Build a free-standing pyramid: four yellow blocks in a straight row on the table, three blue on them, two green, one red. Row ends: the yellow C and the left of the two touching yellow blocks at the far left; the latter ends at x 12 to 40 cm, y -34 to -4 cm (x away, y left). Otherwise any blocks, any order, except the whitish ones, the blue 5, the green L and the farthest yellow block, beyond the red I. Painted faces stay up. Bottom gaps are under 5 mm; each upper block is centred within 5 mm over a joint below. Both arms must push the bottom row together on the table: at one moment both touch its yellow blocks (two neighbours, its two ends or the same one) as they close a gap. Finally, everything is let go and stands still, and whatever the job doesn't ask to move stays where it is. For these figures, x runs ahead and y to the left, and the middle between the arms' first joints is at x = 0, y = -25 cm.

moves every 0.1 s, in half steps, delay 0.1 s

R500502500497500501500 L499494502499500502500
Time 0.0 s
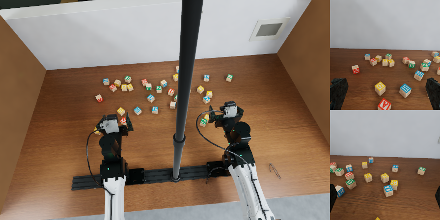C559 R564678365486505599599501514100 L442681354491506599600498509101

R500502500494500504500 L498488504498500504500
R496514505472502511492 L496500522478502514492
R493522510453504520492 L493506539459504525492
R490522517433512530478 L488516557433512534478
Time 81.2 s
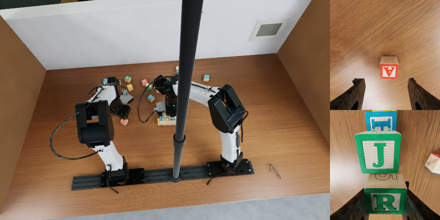C559 R506707369498600502497498600029 L439714370500600504589502454055

R497514492 L501532479487502498500
R498508495 L501532479487502498500
R498506495 L501532483492502498500
R498506495 L501526489
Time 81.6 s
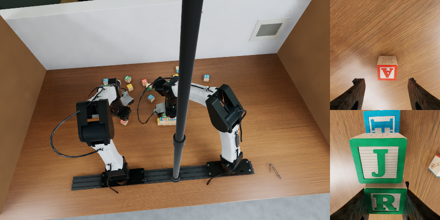C559 R506708369499600502497498600029 L440717367500600500588500453055

R498506495 L501534494
R498506495 L502544496
R498506495 L501542494496500500485
R500504496 L502532492494500499485
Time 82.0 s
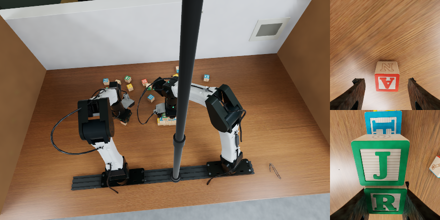C559 R506709369499600501497499600029 L439723367500600500588500453048

R501502498500500500514 L502516496498500499473
R500500500500500500505 L501508498498500499480
L502504496498500499490
L502504496498500499492
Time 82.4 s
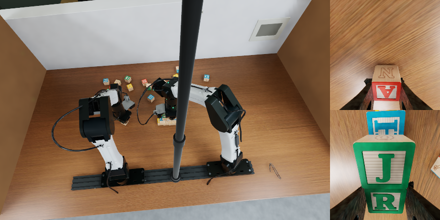C559 R506709368499600501497499600034 L439725367500600499588500453029

L502504496498500499492
L502504496498500499492
L502504496
R500498500500500500522 L502504496
R500498500500500500522 L502504496
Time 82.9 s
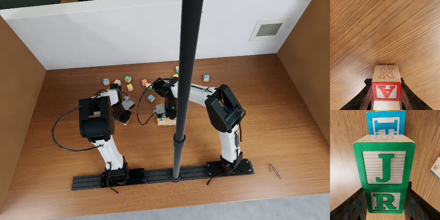C559 R506709368499600501497499600045 L439725367500600499588500453029

R500500500500500500511 L502504496
L502504496
L502502496
L502502496
R495466506504500506500 L499474511506500501490
R490434511510500511500 L497444525515500501490
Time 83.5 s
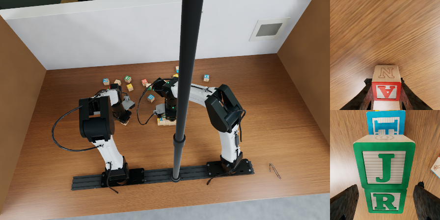C559 R506709368499600501497499600056 L439725367500600499588500453029

R495420511512502512500 L503416526517502501490
R497408512514502513500 L507388528519504502490
R529426514512510512500 L521364539523512502490
R558450519512516512500 L535358539523520502490
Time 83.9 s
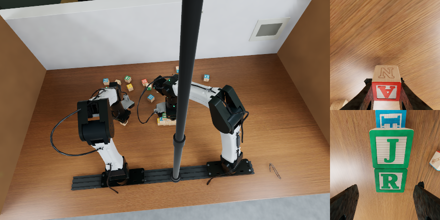C559 R507702367498600502497498600056 L440716365500600497588498452029

R611474518507528508500 L586358533520544501490
R651490517503536504500 L626360525518564500490
R670492515502540501500 L659376521516580499490
R671490513504538502500 L669392517512588499490
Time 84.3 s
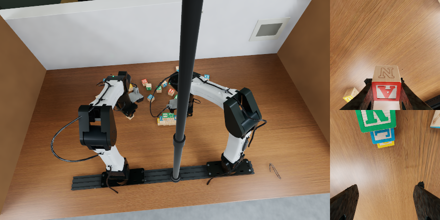C559 R530702369499600501518499598056 L458699365500600496570498428029

R667488513505534503500 L674420512512590499490
R665488512507532503500 L675450510510590498490
R634488511508524502500 L652472506508580497490
R603486507508516502500 L632476506508572497490
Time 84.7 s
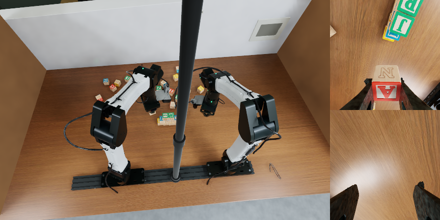C559 R558702371500600501541499591056 L487692365499600497527497404029

R558498503502504501500 L591482513511548496490
R533510500497500501500 L567488519513532495490
R514510498 L535496515511516496490
R510508498 L521500512508510497490
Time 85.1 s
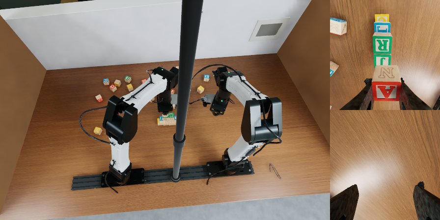C559 R564702371500600501544500590056 L498695365498600496507497400029

R508504497 L514494509507506499490
R509502500 L508490506505504498490
R509502500 L509488504505504498490
R507502499 L509486504507504499490
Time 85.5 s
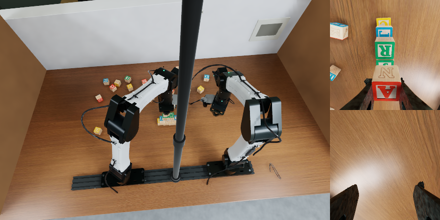C559 R565703371500600500544500590056 L498696366498600497506497400029

R505502498 L509486504507504499490
L509486504505504498490
L507486503505504498490
L506486505505502498490
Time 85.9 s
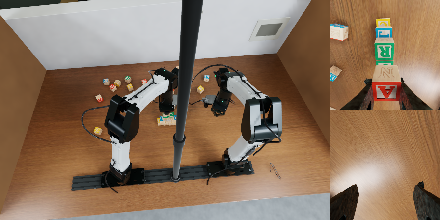C559 R565703371499600500543500590056 L499696365498600497505497400029

L505486504
L504488506
L504488506
L504488506
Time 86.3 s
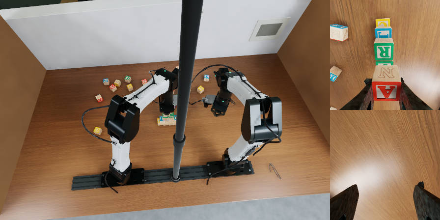C559 R565703371499600500543501590056 L499696365498600498505498400029

L503488504
L503492504
L502494501
L500494500
